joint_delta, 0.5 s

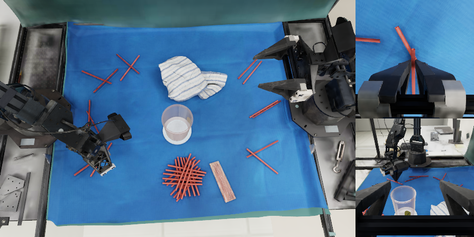R joints 2 -55 69 1 -12 -1, 0 -180 307, -1 100 -3, 100 1 -1, 68. L joints -31 -1 52 -1 39 -65, -128 263 23, -1 1 -100, -82 -57 0, 3. Camera -271 28 795, 32 -2 -95, -4 -100 1

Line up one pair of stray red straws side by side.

L549480511501511339497
